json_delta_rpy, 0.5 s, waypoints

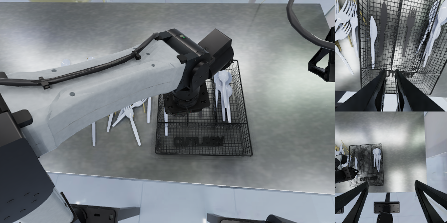R 271 -274 319, 49 1 -87, 1 -100 -1, 98. L 298 -34 97, 18 -3 -98, 19 -98 7, 22. Camera 62 -25 560, 43 8 -90, 8 -100 -5

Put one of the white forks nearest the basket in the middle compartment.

{"right": {"position": {"x": -0.1, "y": 0.1, "z": 0.0}}, "left": {"position": {"x": -38.8, "y": 146.8, "z": -10.9}, "rotation": {"roll": 4.0, "pitch": -1.6, "yaw": 10.9}, "grip": 0.24}}
